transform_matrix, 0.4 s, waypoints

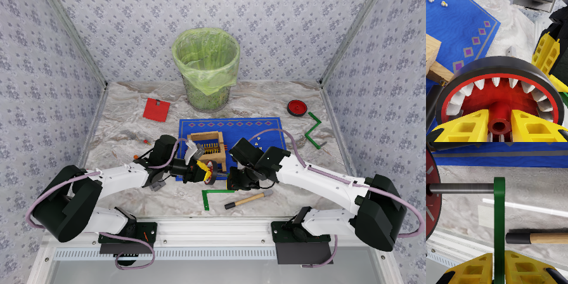R 139 -68 108, -1 40 -92, 0 -92 -40, 8. L 191 23 115, -1 -92 -40, -78 -24 57, 17. Camera -112 -2 853, 50 0 -87, 0 -100 -1
right matrix: 1.000 0.003 -0.013 0.139 0.008 -0.917 0.399 -0.068 -0.011 -0.399 -0.917 0.108; gripper: 0.008
left matrix: 0.619 -0.785 -0.012 0.191 -0.323 -0.241 -0.915 0.023 0.715 0.571 -0.403 0.115; gripper: 0.017

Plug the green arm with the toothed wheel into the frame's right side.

right gripper: 0.000
left matrix: 0.615 -0.789 0.004 0.191 -0.312 -0.248 -0.917 0.024 0.724 0.562 -0.399 0.115; gripper: 0.000
